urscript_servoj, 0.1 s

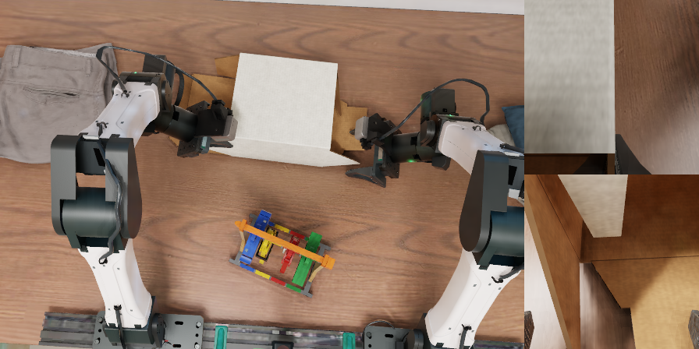R joints -1 124 72 -34 -51 -83, 380 -132 32, 7 78 -62, 99 -11 -2, 92. L joints 0 121 82 -55 48 97, 370 132 74, -5 -73 -68, -100 7 0, 3. Camera 48 39 921, 29 2 -96, 6 -100 0
servoj([-0.0244, 2.1708, 1.2503, -0.5848, -0.8976, -1.4570]) # right
rq_move(5) # right
servoj([0.0043, 2.1199, 1.4278, -0.9644, 0.8293, 1.6914]) # left
rq_move(247) # left

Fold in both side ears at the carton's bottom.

servoj([-0.0148, 2.1217, 1.2197, -0.5675, -0.8948, -1.4325]) # right
rq_move(3) # right
rq_move(255) # left
